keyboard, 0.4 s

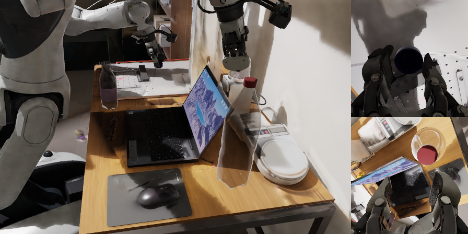R 164 260 657, 34 94 6, -31 18 -93, 58. L -64 537 1308, 34 94 -7, -16 -2 -99, 41. Camera 624, 2 54 84, 100 -3 0

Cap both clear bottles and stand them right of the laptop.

R> a46 f26 w59 i6 q14 l20 L> a7 r37 s53 k14 e3 l3 x41
